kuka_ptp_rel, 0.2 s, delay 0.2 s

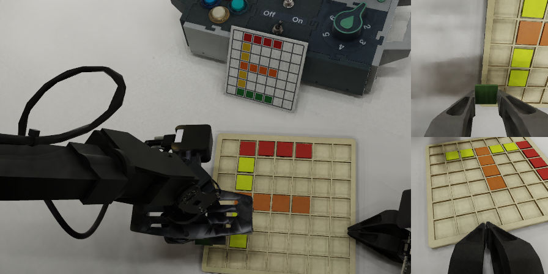R joints 9 43 67 -54 -67 -21, 190 -93 18, 23 81 -54, 96 -28 -1, 0. L joints -45 9 53 2 27 -46, 173 119 48, 1 -1 -100, -1 -100 1, 22. Camera 0 4 729, 42 16 -89, 7 -99 -14

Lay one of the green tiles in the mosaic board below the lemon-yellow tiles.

L: PTP_REL {A1 -2.08, A2 1.34, A3 -0.88, A4 -0.23, A5 -0.36, A6 -1.39}
L: GRIP(12.0)
